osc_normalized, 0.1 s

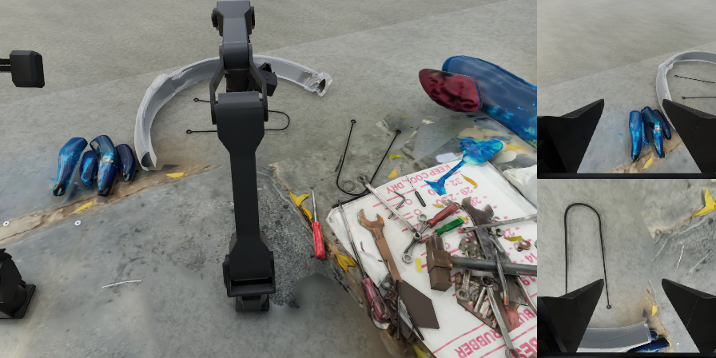R 402 -206 113, -3 0 -100, -100 -1 3, 85. L 353 229 268, 74 0 -67, -1 -100 -1, 86. Camera -243 -249 674, 62 -3 -78, -3 -100 1

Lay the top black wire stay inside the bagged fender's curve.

[0.013, 0.004, -0.013, 0.000, 0.000, 0.000, -1.00, 0.000, 0.000, 0.000, 0.000, 0.000, 0.000, -1.00]
